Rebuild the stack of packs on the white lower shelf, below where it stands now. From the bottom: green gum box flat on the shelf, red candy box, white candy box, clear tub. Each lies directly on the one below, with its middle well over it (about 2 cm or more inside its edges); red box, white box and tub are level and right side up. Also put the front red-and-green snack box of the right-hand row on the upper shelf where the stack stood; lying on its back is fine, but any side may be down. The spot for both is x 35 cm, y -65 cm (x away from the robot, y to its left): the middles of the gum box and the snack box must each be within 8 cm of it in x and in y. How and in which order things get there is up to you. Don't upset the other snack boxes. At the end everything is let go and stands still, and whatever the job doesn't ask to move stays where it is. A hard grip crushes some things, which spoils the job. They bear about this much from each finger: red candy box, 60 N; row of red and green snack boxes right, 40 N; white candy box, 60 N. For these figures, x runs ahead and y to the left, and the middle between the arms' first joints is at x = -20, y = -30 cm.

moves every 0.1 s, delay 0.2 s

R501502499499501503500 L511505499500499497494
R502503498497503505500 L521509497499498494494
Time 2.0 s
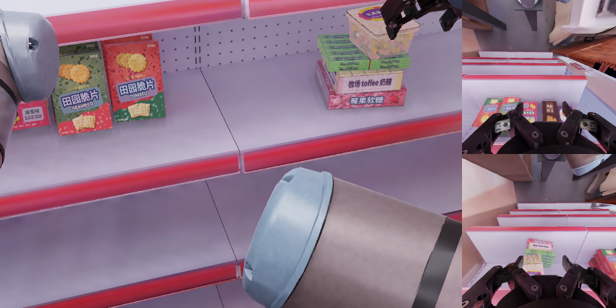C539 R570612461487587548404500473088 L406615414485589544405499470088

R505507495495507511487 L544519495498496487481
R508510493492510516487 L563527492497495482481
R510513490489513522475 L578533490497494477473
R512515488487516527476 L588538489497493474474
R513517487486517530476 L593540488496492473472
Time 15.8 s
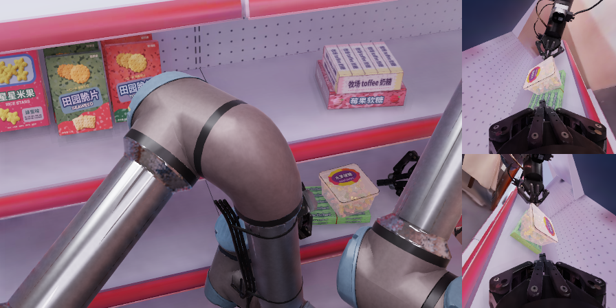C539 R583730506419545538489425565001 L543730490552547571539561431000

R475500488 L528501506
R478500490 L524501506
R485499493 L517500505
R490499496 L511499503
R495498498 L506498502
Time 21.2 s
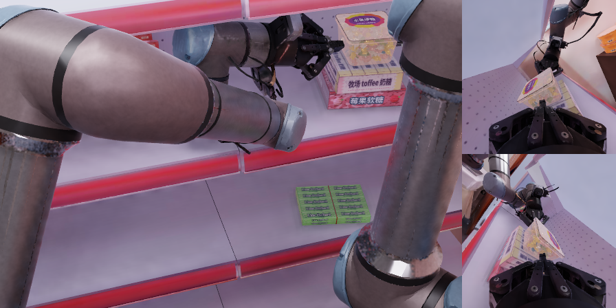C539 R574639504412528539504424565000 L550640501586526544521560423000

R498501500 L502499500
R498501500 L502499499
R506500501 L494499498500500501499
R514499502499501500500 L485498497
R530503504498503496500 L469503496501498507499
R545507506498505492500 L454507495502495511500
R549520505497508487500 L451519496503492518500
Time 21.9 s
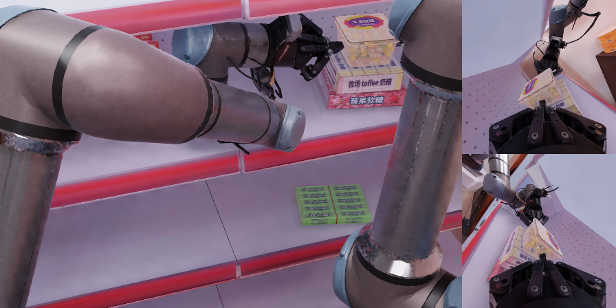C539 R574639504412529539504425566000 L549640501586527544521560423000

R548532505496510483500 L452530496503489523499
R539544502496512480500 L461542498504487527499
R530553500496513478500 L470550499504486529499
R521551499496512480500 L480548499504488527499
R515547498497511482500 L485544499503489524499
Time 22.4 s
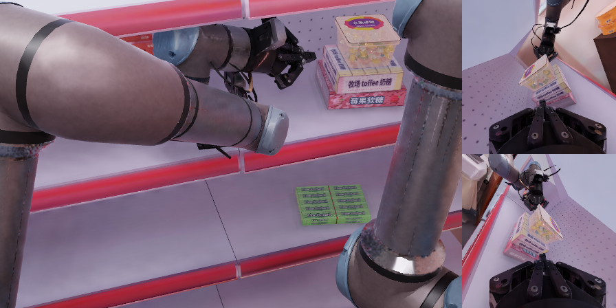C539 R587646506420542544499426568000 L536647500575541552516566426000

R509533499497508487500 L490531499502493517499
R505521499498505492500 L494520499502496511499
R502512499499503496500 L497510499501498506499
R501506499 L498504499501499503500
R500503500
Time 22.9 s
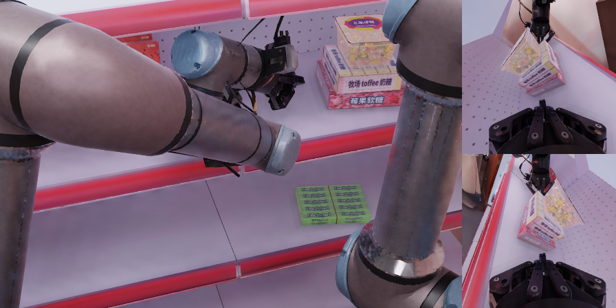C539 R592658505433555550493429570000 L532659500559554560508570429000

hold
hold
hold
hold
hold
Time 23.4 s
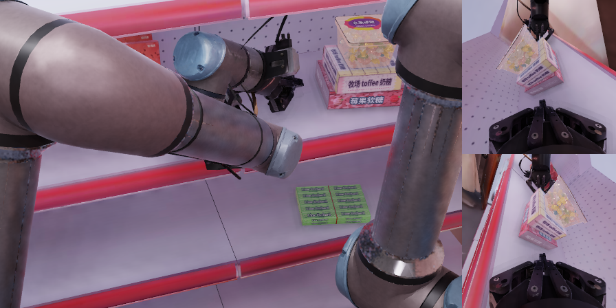C539 R592659505435556550493429570000 L531659499557555561507571430000

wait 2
R491502499 L511502501
R481503498 L521504502
R474504497 L529505503
R470504496 L533506503
R473503497 L530505503
R476502497 L526504503
R484500498 L518502502
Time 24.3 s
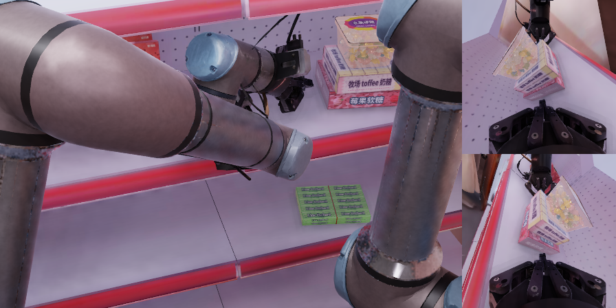C539 R586660505434556550494429570000 L537660500558555561507571430000

R490499499 L511500502
R494497499 L506497501
R496495499 L505494500
R496491499 L505490500
R497489499 L505487499
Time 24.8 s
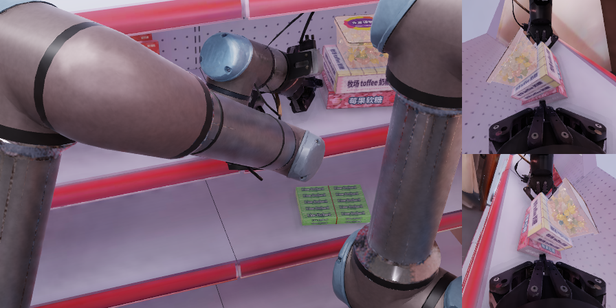C539 R582660504435556550494429570000 L541660501557555561507571430000

R497490500 L505487499
R497492500 L505488499
R497495500 L505491499
R497496500 L505493499
R498497500 L505494499
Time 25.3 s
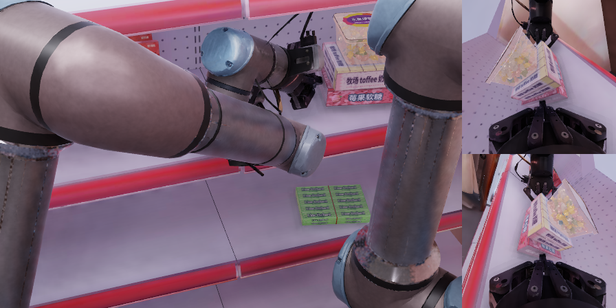C539 R582658504435556551494429570000 L541659501556556561507570429000

R498498500 L505495499
R497498500 L505495499
R497498500 L505495499
R498497490500497501500 L506493487
R498495480500495502500 L506492475500500498499
R498492458500490505500 L508489450501499496499
R499489440499486507500 L509487428501499494500
R499486424499482509500 L510484411502498492499
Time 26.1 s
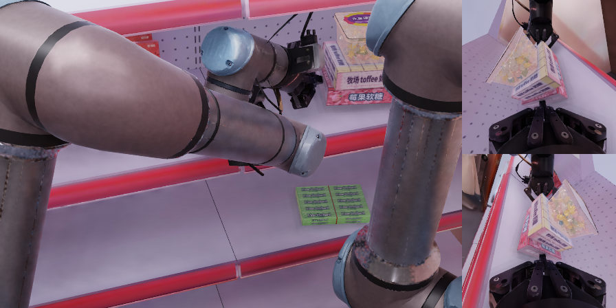C539 R582658502433556549493429570000 L541658499556556561507570429000

R499484414499480510500 L510483399502498491499
R498483409498478511500 L509482393502498491499
R498482406498478512500 L508482390502498491499
R497486406498477512500 L507486391502498491499
R497490406498477513500 L506491392502498491500
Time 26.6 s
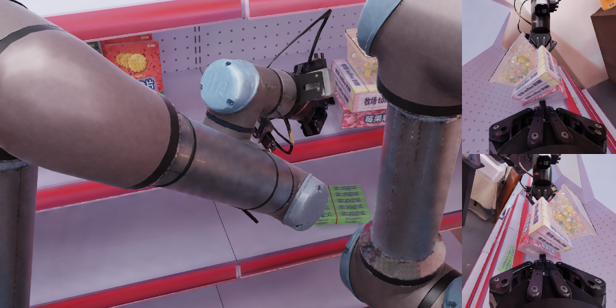C539 R583655481422551535486430570000 L544654473558551563514571431000

R496513421498480511500 L504514410502498492499
R495535436498483509500 L502536427502498494499
R493560457499488506500 L500561452501498496500
R492579474499492504500 L499579471501498497500
R491592486499495502500 L498591484
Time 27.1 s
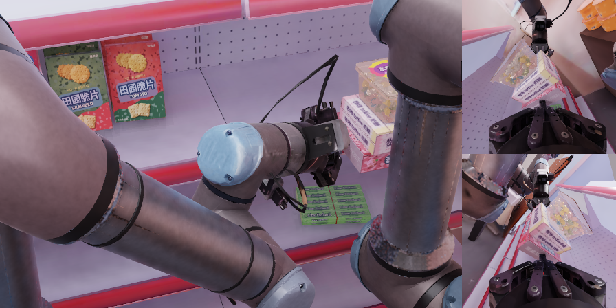C539 R583656456411542516479429567000 L545656444560545566521571432000

R490599493499496501500 L498598491500498499500
R490603496499497501500 L497601495
R489604498499497500500 L497603497500498499500
R489605499499497500500 L497603499
R488605500 L496604500501498499499
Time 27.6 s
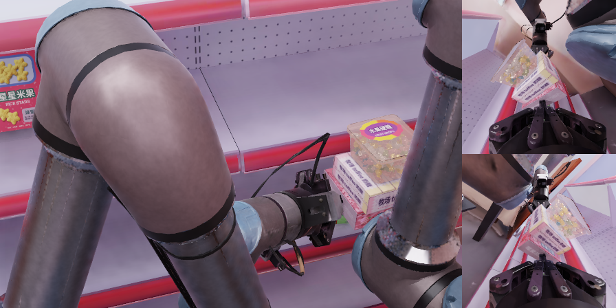C539 R582683452409541511476429566000 L545683439559544567523571433000

R489597515500501500500 L496595518500500500499
R489588529500504499500 L495587534500501500499
R490567549501510497500 L493566560500504501500
R491549565501514496500 L492548579500507502499
R491533576501517495500 L492532594500508502499
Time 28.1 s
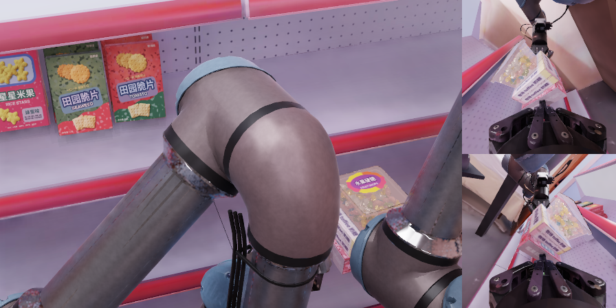C539 R580713456410542512476429566000 L543713442558545568524571433000

R492523583501519495500 L492522603499510503499
R491517586501520495500 L492516607499510503499
R491513588501520495500 L493512609499510503499
R490512577501517496500 L494511596500509503499
R490511565501515496500 L496510582500508502500
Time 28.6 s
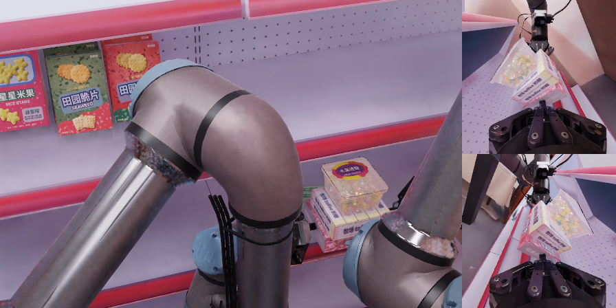C539 R579725479416547528483429569000 L540725469561548563516570431000

R491512546500510498500 L497510558500506501500
R492512531500506499500 L499511539500504500500
R493510517500503500500 L502508522501503500499
R494507509 L503505511
R495504504 L504502505
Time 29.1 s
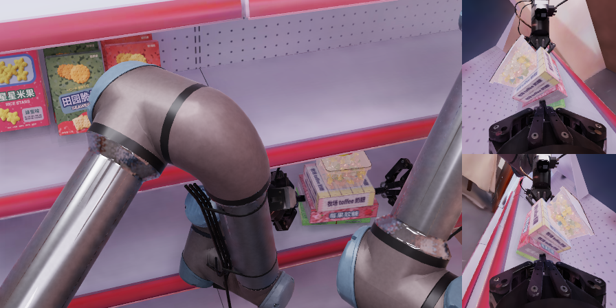C539 R577729498423550540490429570000 L537729492564550559510570430000

R495502501 L504500502
R495501499 L504499500
R496501499 L504499500
R496501499 L505499499
R496501498 L505499499
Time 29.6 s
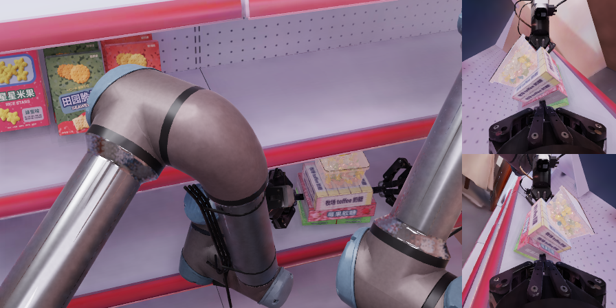C539 R577730499424550541491429570000 L537730494564550559509571430000

R503500499 L498499498
R511499500 L490499497
R519496488499498501500 L488498487501502500499
R526494476499497501500 L486498477503502502499
R534490453498494500500 L489496457506503505500
R537487432498492500500 L496494439509504508499
R537478417496490501500 L502493423512505511499
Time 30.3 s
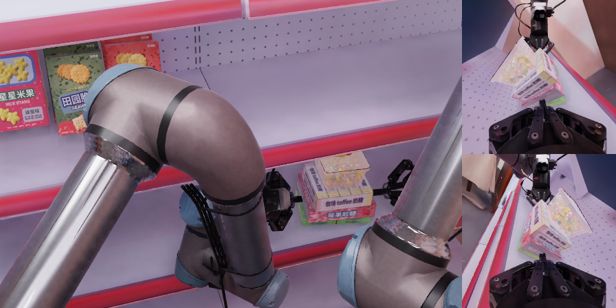C539 R580730497423550539491430570000 L535730491565549558508571430000

R535470408495490503500 L505492413514506512500
R525449419492493505500 L505488408515506513499
R515430432489497507500 L505484405515506513500
R504414453486501509500 L500467414515505512499
R495404469484504510500 L495450424515504511499
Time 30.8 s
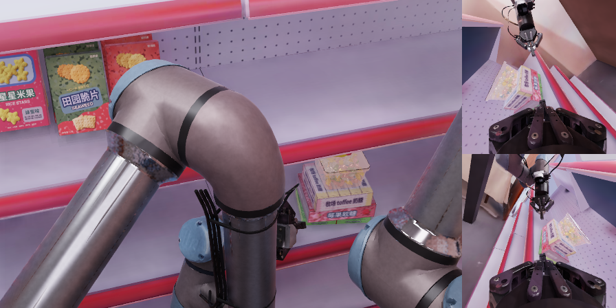C539 R591722474419550530486433573000 L536728469563549560496579439000

R490398480483507510500 L489431444514503509499
R487395487482508510500 L484417460513501507500
R486393490481509510500 L481407474511500506499
R485392492481509510500 L479403482510499505500
R481393495481509510500 L477401486509499504499
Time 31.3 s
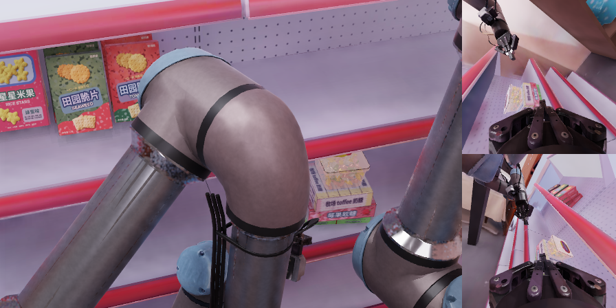C539 R590694464415546525495445583000 L535712448560547565485586452000

R477394497481509510500 L477400488509499504499
R460406506481509511514 L476399489509499504500
R446417515482508512508 L476399490509498504500
R429438526483508512517 L472400493510497503500
R416456534485507512516 L468402495510495503499
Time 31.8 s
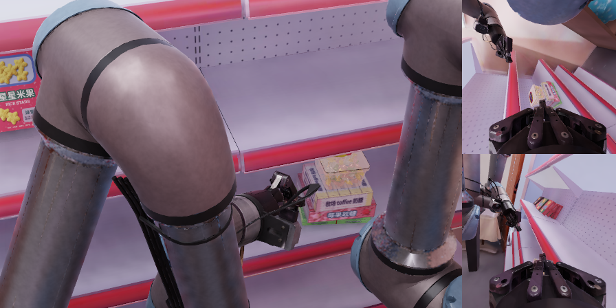C539 R583663463412541525509463593001 L529682444557543570481590460000

R408470540486506511513 L457410503509492502499
R403479543487506511517 L447418510509488502499
R399484541488504511518 L435432520508484501499
R396486538489502510517 L426444528508480500500
R393487530490498509516 L421453534507478499499
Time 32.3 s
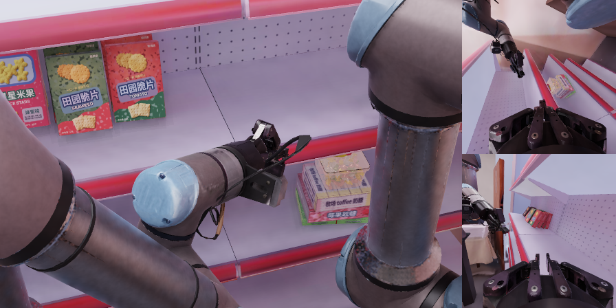C539 R559650474410535525519480596022 L518654443551537577481593468000

R390488523491495508515 L418460537507477499499
R389489513492491507514 L416463538507476498499
R388489505494487506513 L415465539506476498499
R388490499495485506513 L415466539506476498499
R388490496495483505513 L414466539506475498499
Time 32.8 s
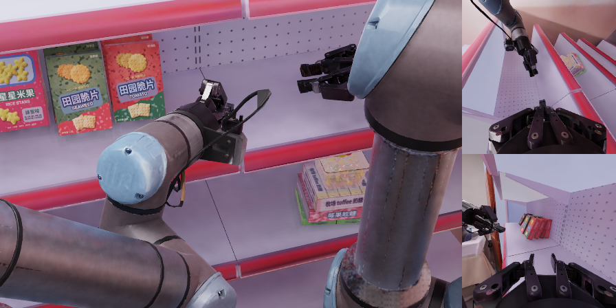C539 R527646483406529520518492598042 L495639453533531589488595472000

R389490496496483505513 L415467539506476498500
R390490495496483504513 L416468538507476498499
R404491495497485504509 L428473533506479499500
R419493495497487503509 L440477527505483499499
R444495496498491502500 L459484519503488499499
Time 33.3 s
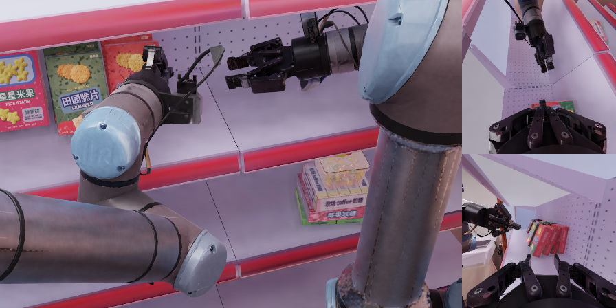C539 R494644482403525502502498600057 L470629465510524596497597476000

R465496498499495501500 L474490512502493499499
R481498499 L485494507501496500499
R491498500 L492497504
R496499500 L496498502
R498499500 L498499501
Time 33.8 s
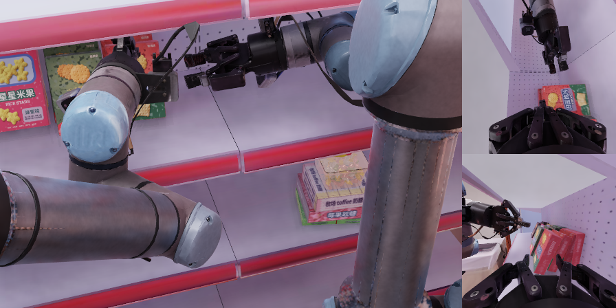C539 R477642481403523493493500600064 L458625470499521598500598479000

hold
hold
hold
hold
hold
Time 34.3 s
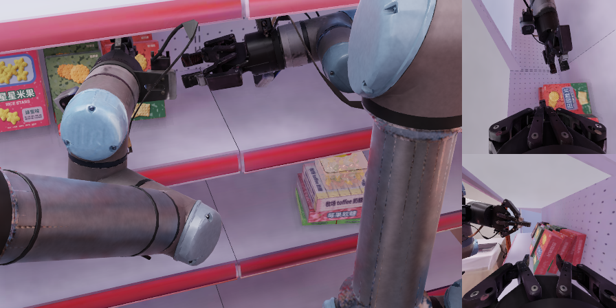C539 R476642481403523493493500600064 L457624470498521598500598479000

L499501511
L498501522
L496501540
L494502554
L492505557
L491508555
L493511538
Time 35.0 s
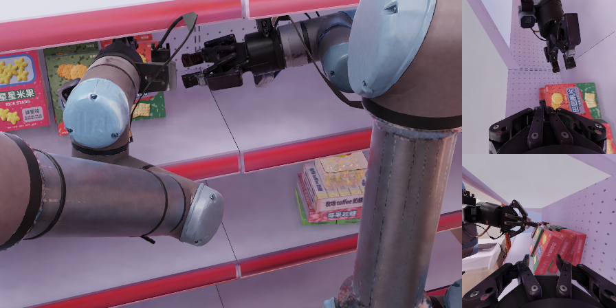C539 R476642481403523493493500600064 L456625478498521598500598479000

L496514522
L500511501
L503508484
L506505472
L508503464
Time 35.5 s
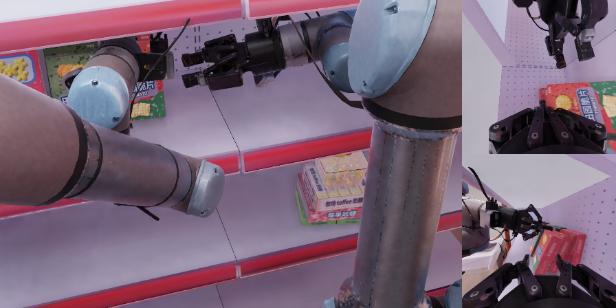C539 R476642481403523493493500600064 L454628489498521598500598479000

L508504462
L508504462
L506504471
L504504481
L502503489
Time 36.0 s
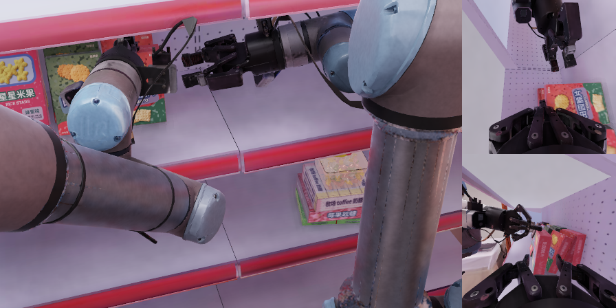C539 R476642481403523493493500600064 L456628479498520598500598480000

L501502494
L501501497
L501501498
hold
hold
